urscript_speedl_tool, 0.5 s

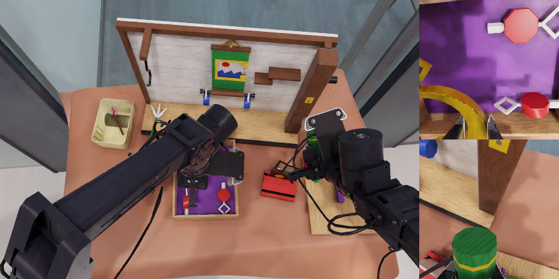R 208 662 241, -15 74 66, 95 -7 29, 26. L -42 740 213, -4 100 9, -7 9 -99, 17. Camera 813, -1 93 37, 100 1 0

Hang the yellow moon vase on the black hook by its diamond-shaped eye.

speedl(in_tool([0.000, 0.000, 0.000, 0.00, 0.00, 0.00]), a=5) # right
rq_move(255) # right
speedl(in_tool([-0.022, -0.024, -0.047, 0.43, 0.39, -0.40]), a=5) # left
rq_move(255) # left
